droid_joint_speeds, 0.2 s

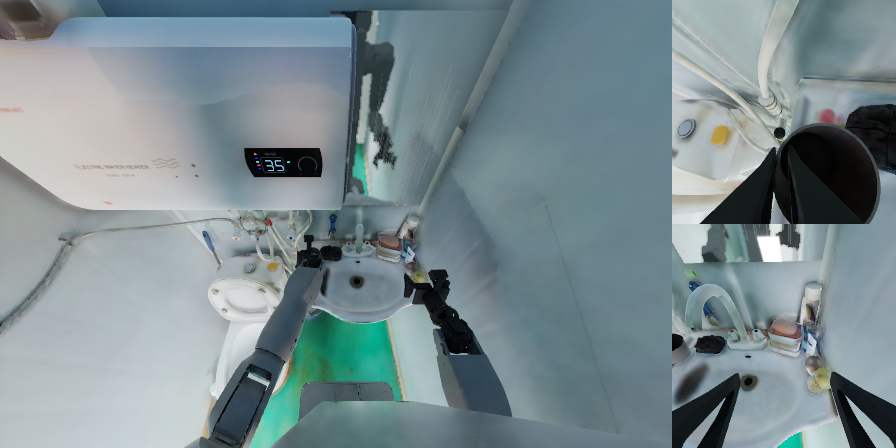R joints 30 -3 -2 125 -5 -26 1, 452 -233 401, 93 3 -36, 2 -100 -3, 89. L joints 10 10 -21 -76 27 37 -40, 658 212 221, 65 32 -69, 22 -95 -24, 12. Torso joints -170. Base. Camera 156 59 1021, 66 0 -75, 0 -100 0

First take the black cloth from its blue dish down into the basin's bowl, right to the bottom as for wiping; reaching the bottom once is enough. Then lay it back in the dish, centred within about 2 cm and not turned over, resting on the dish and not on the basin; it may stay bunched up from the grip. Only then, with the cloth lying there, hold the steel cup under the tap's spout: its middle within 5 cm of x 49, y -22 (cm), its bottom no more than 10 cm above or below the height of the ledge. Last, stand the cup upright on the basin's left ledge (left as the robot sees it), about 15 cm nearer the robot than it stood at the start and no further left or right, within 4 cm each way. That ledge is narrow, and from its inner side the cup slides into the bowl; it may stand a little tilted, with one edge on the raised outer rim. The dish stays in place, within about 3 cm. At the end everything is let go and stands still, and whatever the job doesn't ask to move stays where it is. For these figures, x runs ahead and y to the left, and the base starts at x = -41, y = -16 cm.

[0.00, 0.00, 0.00, 0.00, 0.00, 0.00, 0.00, 0.01, -0.05, 0.01, 0.01, -0.08, 0.00, 0.03, -0.02, 1.00, 0.000, 0.000, 0.000, 0.00]
